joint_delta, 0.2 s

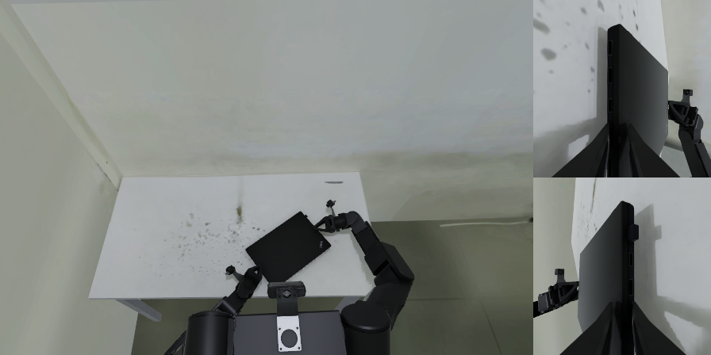R joints -39 33 51 -51 -113 29 71, 482 -179 37, -2 90 -44, 27 -42 -87, 18. L joints -8 -28 -38 117 100 31 11, 313 82 27, 79 -43 -44, 28 -39 88, 18. Camera -99 44 1322, 56 -1 -83, -3 -100 -1

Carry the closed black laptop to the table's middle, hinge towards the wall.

R489486498474494491500482 L505497514544514501497482
